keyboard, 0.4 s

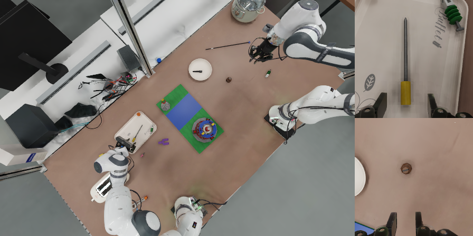R 469 833 473, -10 99 -11, 92 5 -40, 25. L -362 1136 -32, 24 89 39, 87 -2 -49, 52. Camera 1181, 0 99 14, 100 0 0

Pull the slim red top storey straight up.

R> x1 L> d2 f9 w3
